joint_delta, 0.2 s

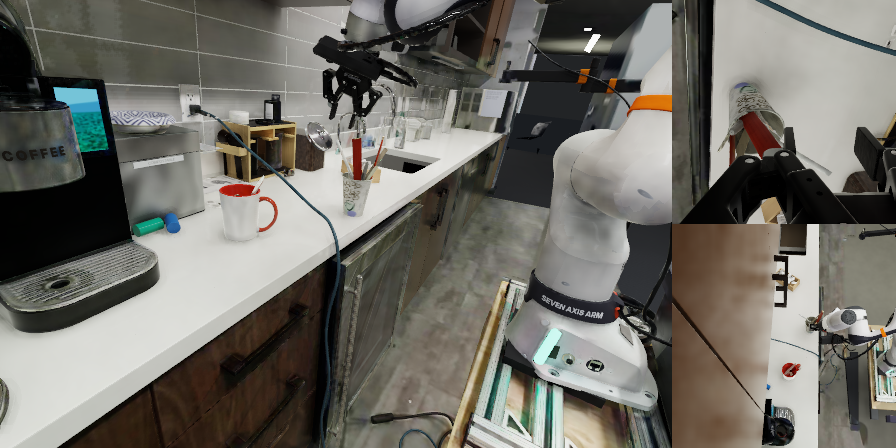R joints 18 -25 -19 -137 -28 133 96, 516 -54 474, 33 -21 -92, 94 20 29, 48. Camera 91 629 554, 47 -78 -40, -83 -55 9

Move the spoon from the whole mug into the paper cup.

R502518541492493531582499
